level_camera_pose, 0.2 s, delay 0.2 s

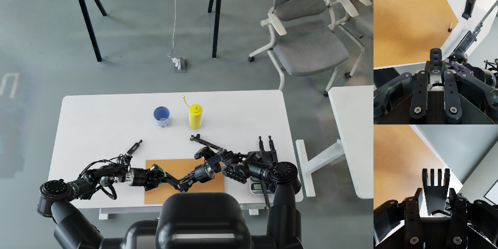R -43 1161 234, -77 60 -21, -38 -70 -61, 45. L -95 1159 258, 84 53 8, 40 -72 57, 20. Camera 1272, -1 91 41, 100 1 0
R489790308423560479462430439045 L476790314584553508540428557020

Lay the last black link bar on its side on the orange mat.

R494785310420557482460427445047 L474792310581558512531441575008
